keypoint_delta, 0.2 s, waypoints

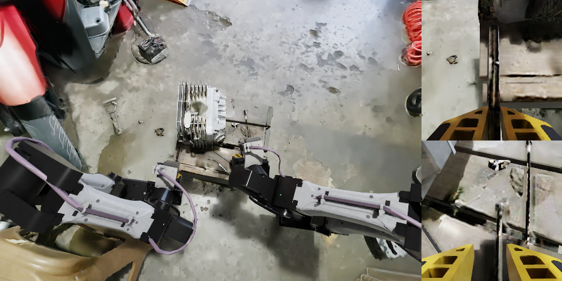R 103 683 158, -20 68 71, 98 8 21, 25. L -121 698 99, 14 67 73, 98 1 -19, 8. Camera 1054, 0 96 29, 100 0 0

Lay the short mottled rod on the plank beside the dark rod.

R501502498498501499506500501 L501499504494490510510489507
